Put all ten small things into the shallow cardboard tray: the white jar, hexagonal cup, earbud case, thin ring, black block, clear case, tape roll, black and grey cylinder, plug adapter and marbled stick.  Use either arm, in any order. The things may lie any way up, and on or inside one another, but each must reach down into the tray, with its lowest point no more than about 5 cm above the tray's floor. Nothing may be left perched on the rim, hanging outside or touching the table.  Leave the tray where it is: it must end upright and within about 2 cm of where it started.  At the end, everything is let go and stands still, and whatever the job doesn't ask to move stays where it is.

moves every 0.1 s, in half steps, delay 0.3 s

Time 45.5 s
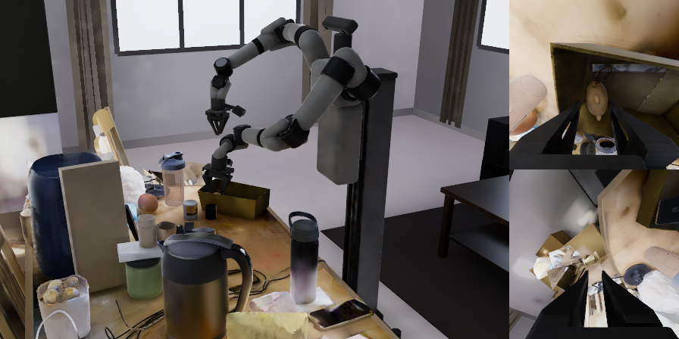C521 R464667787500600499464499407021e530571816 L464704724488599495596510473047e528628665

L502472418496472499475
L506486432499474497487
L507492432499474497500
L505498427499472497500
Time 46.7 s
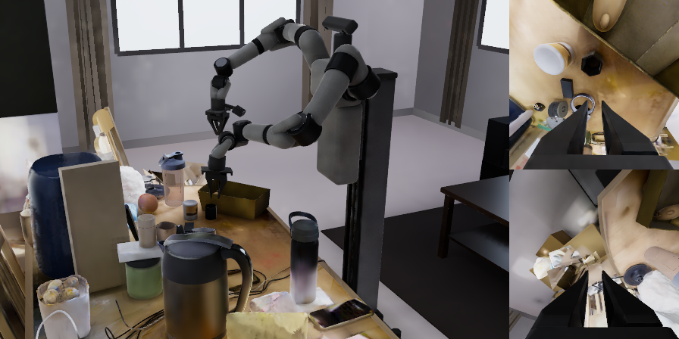C521 R464667787500600499464499407021e530571816 L465694689492599487598510516022e535622648

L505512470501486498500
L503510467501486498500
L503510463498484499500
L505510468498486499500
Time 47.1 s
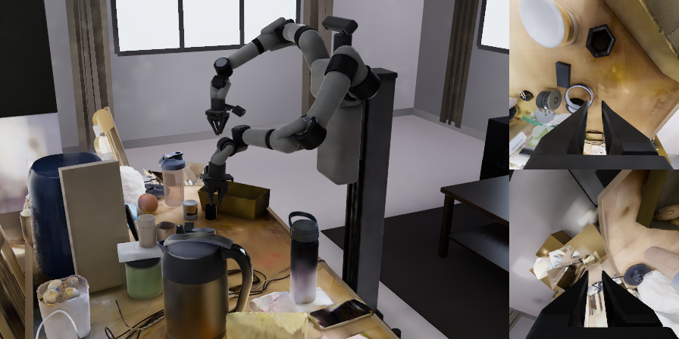C521 R464667787500600499464499407021e530571816 L466697680493599487596510528022e538624645

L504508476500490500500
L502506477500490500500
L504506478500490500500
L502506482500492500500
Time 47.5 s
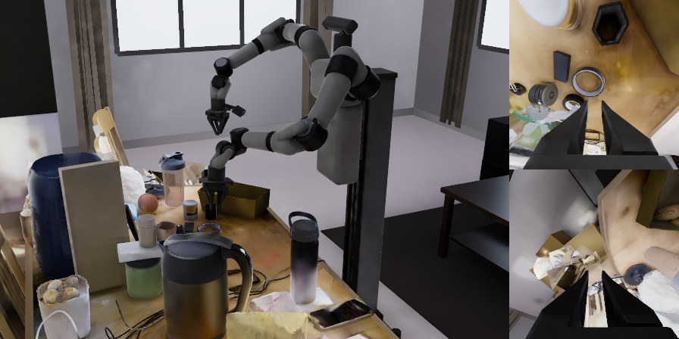C521 R464667787500600499464499407021e530571816 L466699675495599486594510534022e539625645

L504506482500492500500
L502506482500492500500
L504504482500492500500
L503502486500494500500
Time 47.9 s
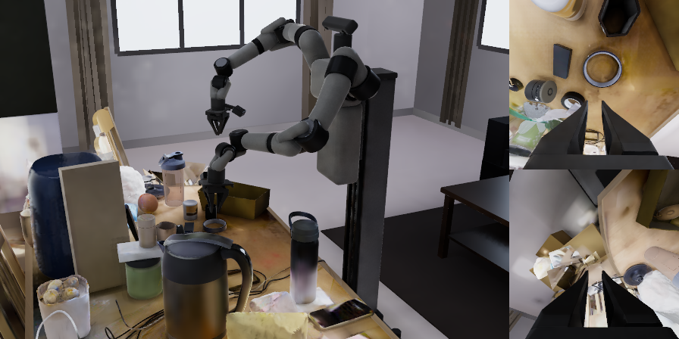C521 R464667787500600499464499407021e530571816 L466700673495599486592510537022e539625644

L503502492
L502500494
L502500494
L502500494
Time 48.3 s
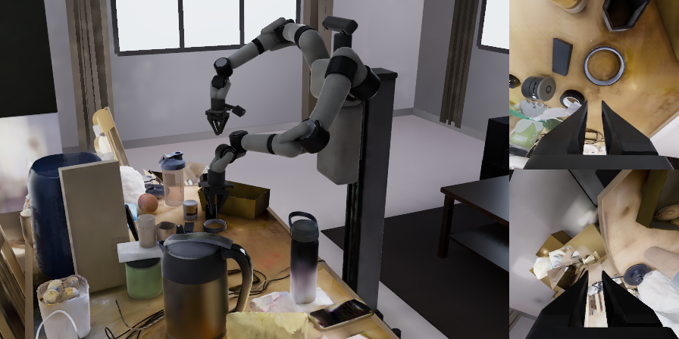C521 R464667787500600499464499407021e530571816 L467700671495599485591510539022e540626644

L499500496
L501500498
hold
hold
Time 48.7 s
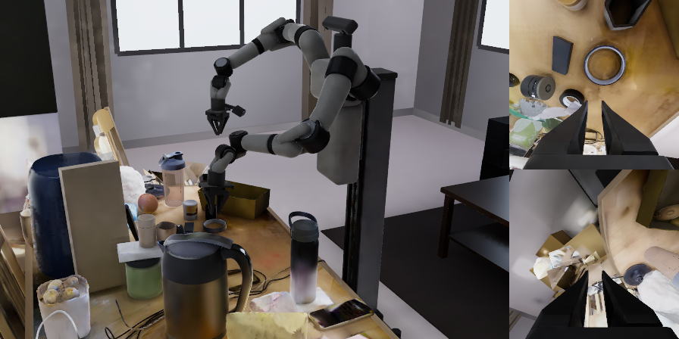C521 R464667787500600499464499407021e530571816 L467700671495599486591510540022e540626644

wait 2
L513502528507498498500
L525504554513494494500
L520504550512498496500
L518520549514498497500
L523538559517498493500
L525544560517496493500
